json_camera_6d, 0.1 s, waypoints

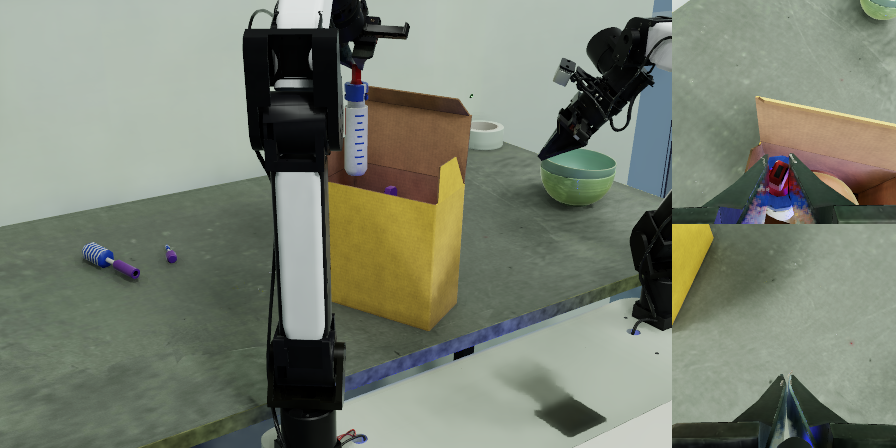R 335 -112 1294, -61 63 47, 30 -37 88, 0. L 28 -224 1126, 23 38 90, 95 13 -30, 11. Camera 592, 0 -92 -38
{"right": {"position": [0.335, -0.112, 1.294], "rotation": [-0.730, -0.682, -0.040, 0.298, -0.371, 0.879], "gripper": 0.000}, "left": {"position": [0.028, -0.224, 1.126], "rotation": [0.227, -0.917, 0.328, 0.946, 0.128, -0.298], "gripper": 0.011}}

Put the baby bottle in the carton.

{"right": {"position": [0.335, -0.112, 1.294], "rotation": [-0.730, -0.682, -0.034, 0.302, -0.367, 0.880], "gripper": 0.000}, "left": {"position": [0.032, -0.206, 1.158], "rotation": [0.233, -0.915, 0.330, 0.944, 0.130, -0.305], "gripper": 0.000}}
